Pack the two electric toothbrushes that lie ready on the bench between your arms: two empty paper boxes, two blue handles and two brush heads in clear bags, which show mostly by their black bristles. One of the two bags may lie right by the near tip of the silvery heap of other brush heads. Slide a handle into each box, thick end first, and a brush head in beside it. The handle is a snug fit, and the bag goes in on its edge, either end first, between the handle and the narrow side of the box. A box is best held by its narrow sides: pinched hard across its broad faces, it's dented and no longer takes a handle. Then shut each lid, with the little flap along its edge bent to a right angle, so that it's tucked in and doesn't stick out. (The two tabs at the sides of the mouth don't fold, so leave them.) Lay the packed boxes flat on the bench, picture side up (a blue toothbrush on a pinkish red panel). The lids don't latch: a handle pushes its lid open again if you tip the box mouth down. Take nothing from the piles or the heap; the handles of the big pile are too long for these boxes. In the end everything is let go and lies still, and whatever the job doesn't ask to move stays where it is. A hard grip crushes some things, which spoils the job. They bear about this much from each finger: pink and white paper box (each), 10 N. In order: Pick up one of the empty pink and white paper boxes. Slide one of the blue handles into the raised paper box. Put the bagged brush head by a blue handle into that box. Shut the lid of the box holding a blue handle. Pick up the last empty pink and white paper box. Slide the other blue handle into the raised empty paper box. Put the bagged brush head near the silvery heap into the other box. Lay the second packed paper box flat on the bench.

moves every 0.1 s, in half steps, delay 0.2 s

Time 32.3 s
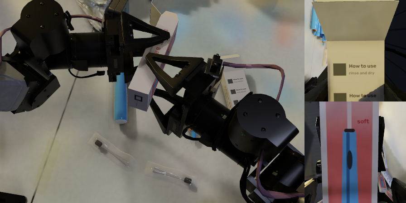C569 R508620307424513564500598481083 L516622320600501509499402519049

R497500518
R499498514
R498498508
R498498506
R498498504
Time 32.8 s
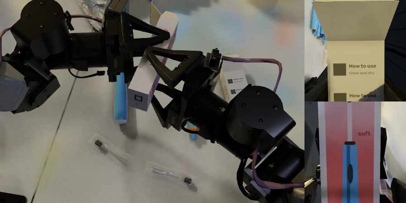C569 R508621310424512564500598481083 L516622320600501509499402519049

R498498504
R498498504
hold
hold
hold
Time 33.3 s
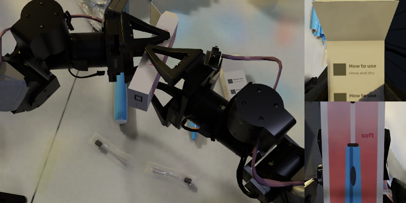C569 R508620310424512564499598481083 L516622320600501509499402519049

hold
hold
R502502502500500500464
R502500500500500500464
R500500500500500500480
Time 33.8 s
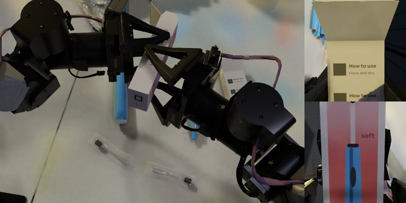C569 R508620310423512563500598481075 L516622320600501509499402519049

hold
hold
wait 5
L500500500500500500535
L500498500500500500535
L500500500500500500519
